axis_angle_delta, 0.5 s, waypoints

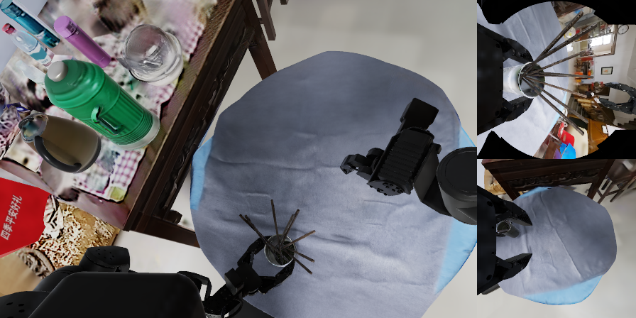R 378 -234 288, 18 23 -96, -43 -86 -29, 75. L 231 -18 91, 70 -63 -33, -67 -74 0, 84. Camera 149 -210 1062, 32 33 -89, 10 -95 -31

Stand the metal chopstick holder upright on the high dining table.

right position: 0.0 0.0 0.0; rotation: -0.37 -0.14 -0.92 0.1; gripper: 7.4
left position: 2.4 14.4 11.4; rotation: -0.02 -0.03 1.00 16.0; gripper: 4.3
